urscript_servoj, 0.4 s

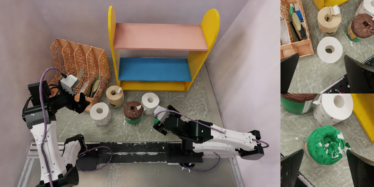R joints 78 36 40 -50 36 3, 131 -162 178, 70 42 -57, 69 -61 39, 85. L joints 17 45 69 -67 43 32, 191 256 296, 71 -49 -51, -56 -83 1, 90. Camera -175 -5 946, 52 -3 -86, -1 -100 3
servoj([1.3645, 0.6247, 0.6973, -0.8770, 0.6290, 0.0496]) # right
rq_move(15) # right
servoj([0.2922, 0.7881, 1.1977, -1.1733, 0.7529, 0.5645]) # left
rq_move(1) # left

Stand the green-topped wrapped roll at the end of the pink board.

servoj([1.4522, 0.6595, 0.6749, -0.9039, 0.7533, 0.1503]) # right
rq_move(17) # right
servoj([0.2922, 0.7872, 1.1977, -1.1733, 0.7529, 0.5645]) # left
